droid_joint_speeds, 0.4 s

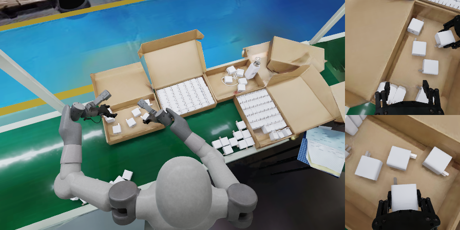R joints 48 -11 -54 -57 28 59 7, 499 214 50, 32 48 -82, 82 -57 -1, 50. L joints -44 64 36 -70 -20 34 -68, 500 426 148, 41 -40 -82, -70 -71 0, 70. Camera 37 44 1219, 38 0 -92, 2 -100 1

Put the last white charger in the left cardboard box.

[0.03, 0.00, -0.16, 0.16, 0.16, -0.19, -0.05, 0.90, 0.00, 0.00, 0.00, 0.00, 0.00, 0.00, 0.00, 0.00]
